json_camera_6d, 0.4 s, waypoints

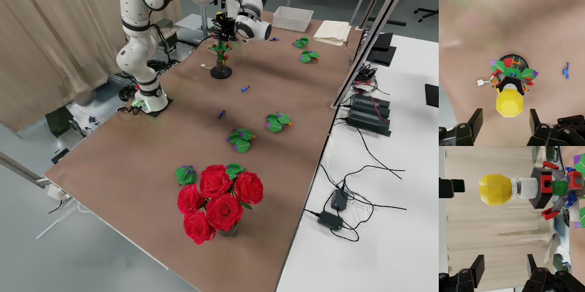R -27 -674 1130, -73 -40 55, 17 68 72, 59. L 1 -800 1141, 3 60 80, 61 62 -49, 63. Camera 866, -3 -60 -80
{"right": {"position": [-0.027, -0.674, 1.130], "rotation": [0.662, -0.615, 0.428, 0.165, 0.677, 0.718], "gripper": 0.059}, "left": {"position": [0.001, -0.800, 1.141], "rotation": [0.789, -0.506, 0.349, 0.614, 0.619, -0.490], "gripper": 0.063}}

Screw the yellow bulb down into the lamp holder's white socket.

{"right": {"position": [-0.027, -0.674, 1.130], "rotation": [0.662, -0.615, 0.429, 0.168, 0.679, 0.714], "gripper": 0.060}, "left": {"position": [0.001, -0.776, 1.164], "rotation": [0.822, -0.482, 0.305, 0.570, 0.679, -0.462], "gripper": 0.062}}
